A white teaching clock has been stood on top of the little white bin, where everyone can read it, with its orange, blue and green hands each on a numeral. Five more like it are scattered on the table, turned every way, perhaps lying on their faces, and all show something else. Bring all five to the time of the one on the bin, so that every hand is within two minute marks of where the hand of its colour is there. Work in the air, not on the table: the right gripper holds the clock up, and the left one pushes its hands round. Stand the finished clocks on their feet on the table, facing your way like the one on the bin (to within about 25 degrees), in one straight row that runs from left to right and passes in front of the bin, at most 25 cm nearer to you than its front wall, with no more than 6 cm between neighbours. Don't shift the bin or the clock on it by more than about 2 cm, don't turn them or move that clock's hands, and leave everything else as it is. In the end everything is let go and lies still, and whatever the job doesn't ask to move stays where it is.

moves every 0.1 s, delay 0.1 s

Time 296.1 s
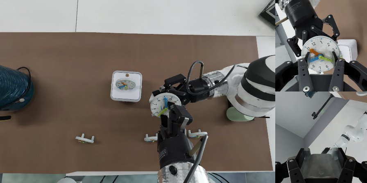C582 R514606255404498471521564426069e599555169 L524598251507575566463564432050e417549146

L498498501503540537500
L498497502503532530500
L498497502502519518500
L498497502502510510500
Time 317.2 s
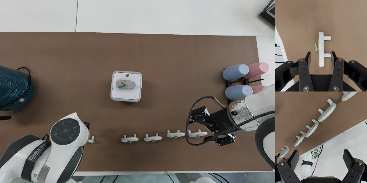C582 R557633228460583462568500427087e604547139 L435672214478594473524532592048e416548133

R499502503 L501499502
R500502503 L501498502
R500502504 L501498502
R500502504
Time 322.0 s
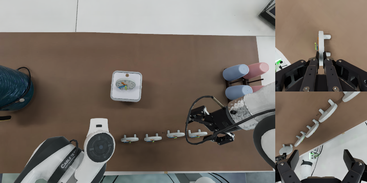C582 R557634229460583462569500427087e604547140 L451671213469594485567533566011e416548135

L499504502503500501490
L498504502503501501490
L498504501503500501490
L498502501
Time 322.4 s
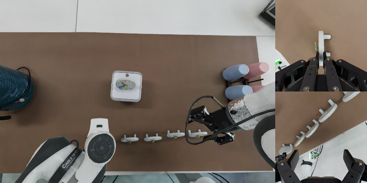C582 R557634229460583462569500427087e604547140 L451671214469594486567533567011e416548136

L498501500
L498499501
L497499501
L497499500
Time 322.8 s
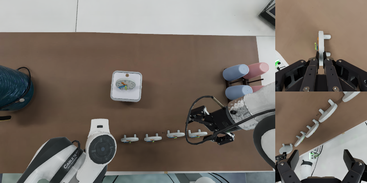C582 R557634229460583462569500427087e604547140 L451672214468594487567532567011e416548135

L497499500501501500538
L498499500501501500538
L498499500501501500538
L498498500500501501528
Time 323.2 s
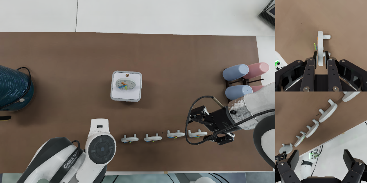C582 R557634229460583462569500427087e604547140 L451673214468594487567532567026e416548135

L498497500500501501516
L499496500
L500496500
L500497499
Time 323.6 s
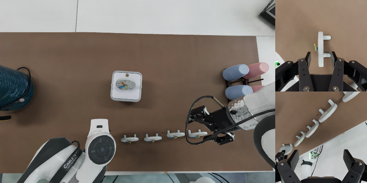C582 R557634229460583462569500427087e604547140 L450673214468594488567532567048e416548135

L500497499
L500498498
hold
hold
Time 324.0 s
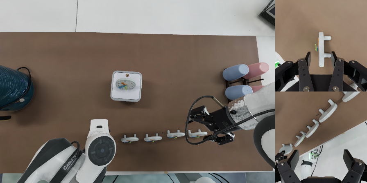C582 R557634229460583462569500427087e604547140 L450672214467594488567532567048e416549134

hold
L504492501
L507484502
L510470504500502500539
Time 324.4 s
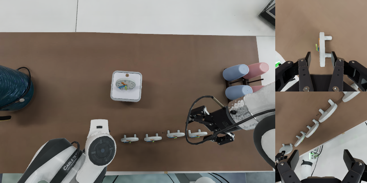C582 R557634229460583462569500427087e604547140 L450672214467594488567532567048e416549134

L512459505501505500539
R488501499 L511454505503513500539
R476503499 L509453504504519501527
R456505499 L505454501505522502515
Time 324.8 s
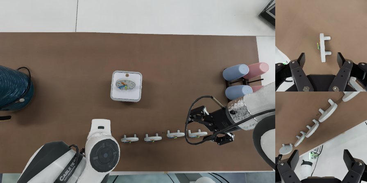C582 R556634228460583462569499427087e603547140 L452661216464593492572533561079e417549129

R439507501 L501455500506524502500
R426509503 L498456501506525503500
R421511504 L495456503506525503500
R421515505500500502500 L492458503506525504500
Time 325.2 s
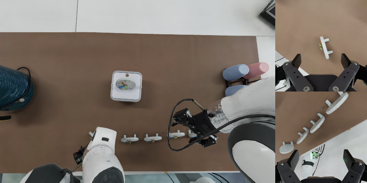C582 R541635226462584462569498428087e601547142 L453648217462592506584532543087e416551116

R422518506 L491460502506526504500
R424523507499501503500 L491462501506526504500
R425527507499501503500 L491463501506526504500
R427533507499501503500 L491463502506526503500
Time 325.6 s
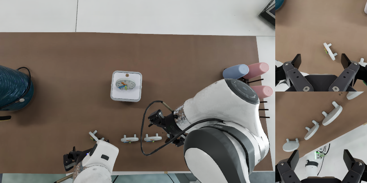C582 R519640226464585461570498429087e595549149 L452634218461590521591535521087e413554105

R429536506499501503500 L492463503506526503500
R431541506499501504500 L492464504506527503500
R432543505499501504500 L493464504507527502500
R434546505499502503500 L493465504507527502500
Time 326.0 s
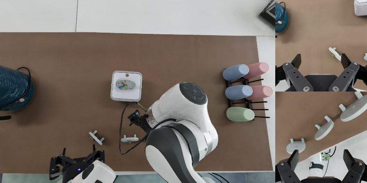C582 R500652226464585461571498430087e587553158 L450621219464587535592539498087e407557095

R435547505499502503500 L493465503507527502500
R435548505499502503500 L493465503506527503500
R436548505499502504500 L494466503506527503500
R440545505499502504500 L495466504506527503500
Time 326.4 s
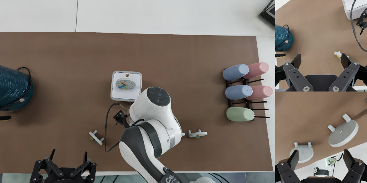C582 R483666226465585461572498430087e578559168 L448608220473583549587543475087e398561088

R444541506499502504500 L495466504506527502500
R452533506498502504500 L495467504506527502500
R459526506499502503500 L496467504506527502500
R471514506499502503500 L496467504505527502500
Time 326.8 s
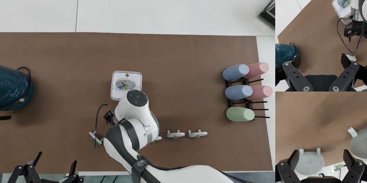C582 R469679225465585460572498431087e569568175 L447596221484579559575549455087e389565085

R480506506500502503500 L497467504505527502500
R488500506500502503500 L498470505505525502500
R491497505500502503500 L499471505505524502500
R493497504500502503500 L501482505503516501500
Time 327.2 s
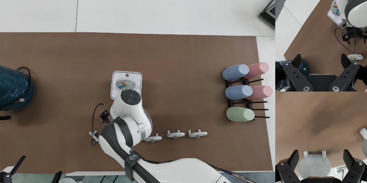C582 R465683226464584460572498431087e566572178 L445585221497576565561553441087e380568084

R494498503500502503500 L503491505502509500500
R494499502500502502500 L504498505501504499500
R495500501 L505500506
R497500501 L504501506
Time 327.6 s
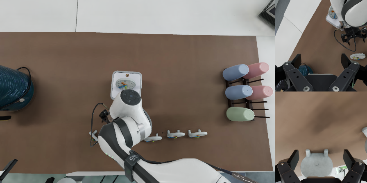C582 R464682227463584461572499430087e566572178 L444580220504574567552556435087e374570084

L504502506
L504502506
L503504505
L503504505
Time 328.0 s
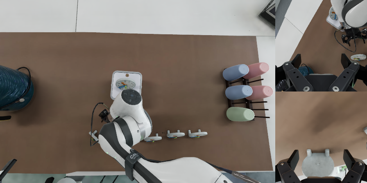C582 R464682227462584461571499429087e566572179 L444580221505573568552556436087e374570084

L503505504
L503503503
L502502503
L501500502
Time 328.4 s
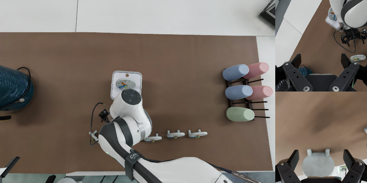C582 R463682227462584461571499429087e566572179 L445581222506574567552556435087e373569085

hold
hold
L500498500
L500498500
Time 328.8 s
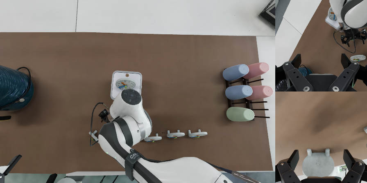C582 R463682227462584461571499429087e566572179 L445581222506574567552555435087e373569086

L500498499
L500498499
L500498499
L500498499
hold
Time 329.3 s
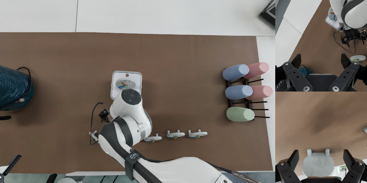C582 R463682227462584461571499429087e566572179 L445581222506574567552555435087e373569086

hold
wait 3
R491504493
R482507486500499500500
R471514477500498500500
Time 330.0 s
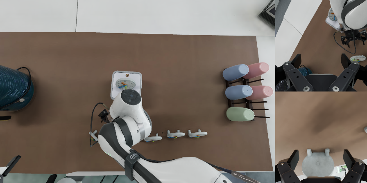C582 R463682226462584461571499430087e565572179 L446581222506574567552555435087e373569086

R463519472
R465522474
R471522478
R480517485
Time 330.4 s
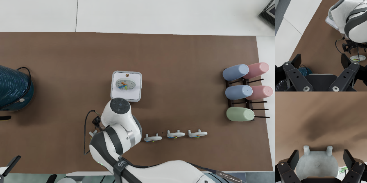C582 R454686219463584460574500433087e561575178 L445581222506574567552555435087e373569086

R486513491499503499500
R491506496499503500500
R494501499499503500500
R496498500499503500500
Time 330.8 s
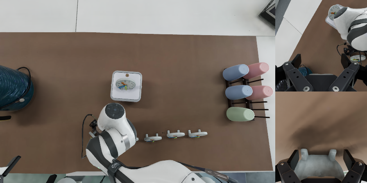C582 R449692215463584459574500433087e557578178 L445581222505574567552555435087e373569086

R497497501499503499500
R498497500499503499500
R498498500499503499500
R499499499
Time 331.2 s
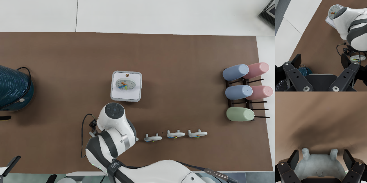C582 R449692215463583460574500432087e557579179 L445581222505574567552555435087e373569086

hold
hold
hold
hold
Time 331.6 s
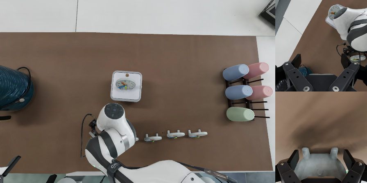C582 R448692215462583460572499431087e557579178 L445581222505574567552555435087e373569086

hold
R501500500500500500461
R501500500500500500461
R501500500500500500461
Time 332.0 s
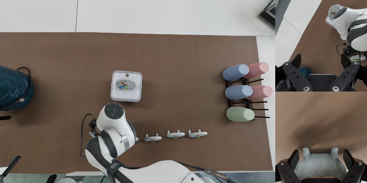C582 R448692215462583460572499431080e557579178 L445581222505574567552555435087e373569086

R501500500500500500476
R501500500500500500479
R501500500500500500479
R501500500500500500479
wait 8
R501492499
R501484500
R506467503500500503490
R511451506501500505490
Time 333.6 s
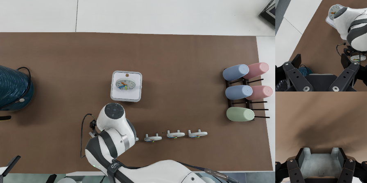C582 R448691215462583460572499431069e557579179 L445581222505574567552555435087e373569086

R523437512500501512490
R536431514500501517490
R549433516500500521490 L512501502
R557437517501500522490 L524502504
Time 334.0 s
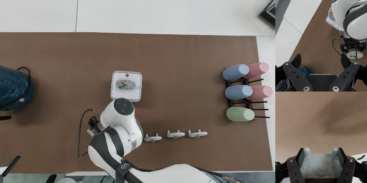C582 R451676221450578462569509428069e565571177 L445581222505574567552555435087e374568086

R559440516501499522490 L545504507
R557441515502499522490 L563506512
R554441515502500522490 L576507517
R551441515502500523490 L582508521
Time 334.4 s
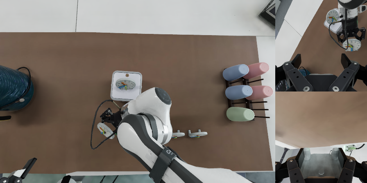C582 R466659230433565464564525427069e579562173 L456581221505573569552557436087e377565088

R550441515502500523490 L583508523
R549441517502500524490 L583507523
R549440518502501524490 L582506522
R549439520503501525490 L582505521
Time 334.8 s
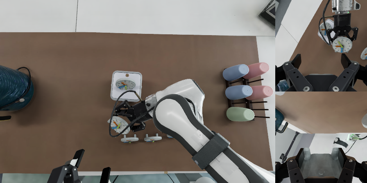C582 R481644238420548465555538426069e588557168 L479584224505573568552556436087e389556099

R548439520503501525490 L582504521
R548438520503501525490 L582504521
R547438520503502525490 L582504521
R546438521503502526490 L581505520
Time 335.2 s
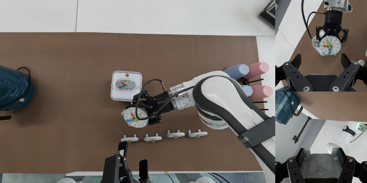C582 R495628246410528468543550425069e594555167 L502586228505573568552556436087e402550113

R543441519504502524490 L577504519
R539444519504501522490 L573504518
R531452516504501519490 L562503516
R524458514504500516490 L553504514497501499500
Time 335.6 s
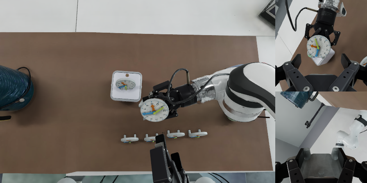C582 R509614252405508471528559424069e599555168 L522588231504573569552557436087e413548130

R514470508503500511490 L536503511
R507479505503499508490 L523502507
R502485502503499506490 L514501503
R501488502503498505490 L508500500
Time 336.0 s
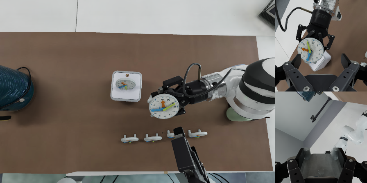C582 R513608255404502472523561424069e600555168 L531589234505574567552555435087e418549143

R501488502503498505490 L506501497
R501488502503498505490 L504502497
R501491503502499504490 L503503498
R501496503 L501502500
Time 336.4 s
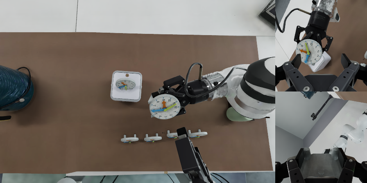C582 R513606254404500471522563425069e600555168 L533588234505574567552555435087e418550145

L500502502
L500501502
R498501500
hold
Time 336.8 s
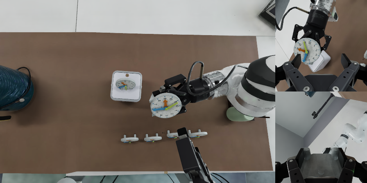C582 R514605255404498471521564426069e600555169 L534589234505574567551555434087e419550145

hold
hold
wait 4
L489505513500492492500
L479510526500483485500
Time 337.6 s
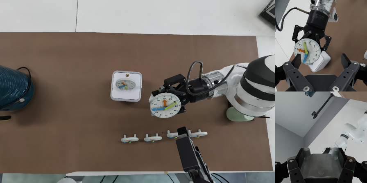C582 R514605255404498471521564426069e600555169 L533589234505574567553555435087e419550146

L472516537499478480500
L467522540499476478500
L471523533499481482500
L476523524499485486500
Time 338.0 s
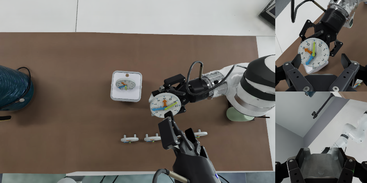C582 R514605255404498471521564426069e600555169 L528592246505574567574543448087e418550147

L483519513499491492500
L489517508499495496500
L493511503500498498500
L495508501
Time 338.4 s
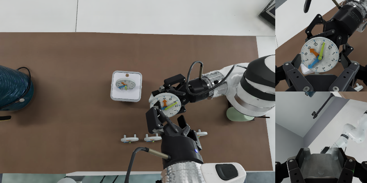C582 R514605255404498471521564426069e600555169 L524597252504574567582536455087e417550148

L496505501
L496504501
L496504501
L496504501
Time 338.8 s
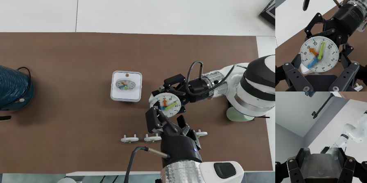C582 R514605255404498471521564426069e600555169 L524598252504574567582536455087e417550148

L495503501
L495501499
L496499498
L497497496
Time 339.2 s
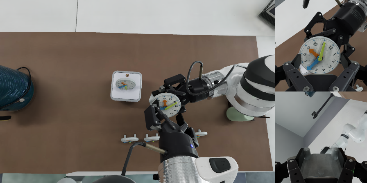C582 R514605255404498471521564426069e600555169 L524600253505574567582535455087e417550149

L497497496
L497497497
L497498498
L498499499
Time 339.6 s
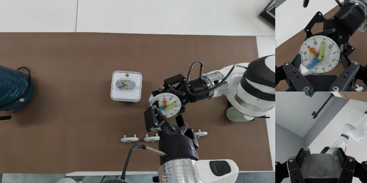C582 R514605255404498471521564426069e600555169 L524599252505574567582535455087e417550148

hold
hold
hold
hold
L501501500499500499461
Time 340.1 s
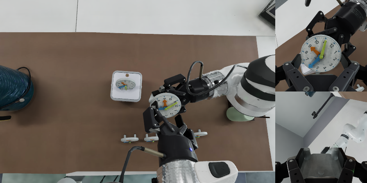C582 R514605255404498471521564426069e600555169 L523599252505573568582536456087e416549147

L501500500499500499461
L501500500500513511461
L501500500501526522476
L501500500501536532491
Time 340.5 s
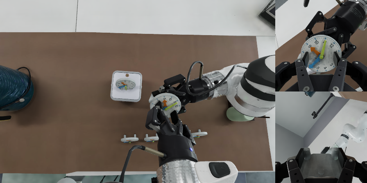C582 R514605255404498471521564426069e600555169 L523599252505574568578540451053e416549147

L500500500502540536500
L500500500502542538500
L500500500502542538500
L500500500502542538500
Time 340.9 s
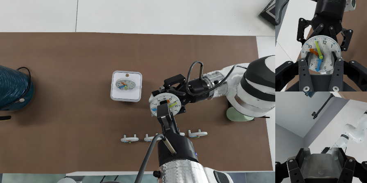C582 R514605255404498471521564426069e600555169 L523599252505574567534562430048e416549147

L499500500502542539500
L499500500502537534500
L499500500502532529500
L499500500501521519500
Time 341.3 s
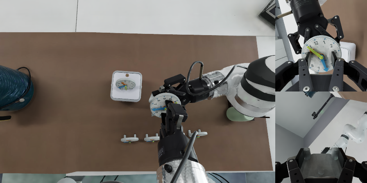C582 R514605255404498471521564426069e600555169 L524599252506574567480567429048e416549147

L499500500500512511500
L499500500500506506519
L499500500500503503519
L499500500500502503519
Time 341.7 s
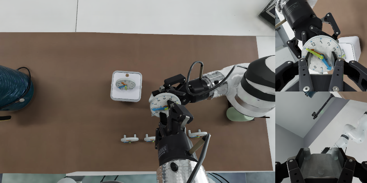C582 R514605255404498471521564426069e600555169 L524599252506574567464565433054e416549147

L499500500500502502507
hold
hold
hold
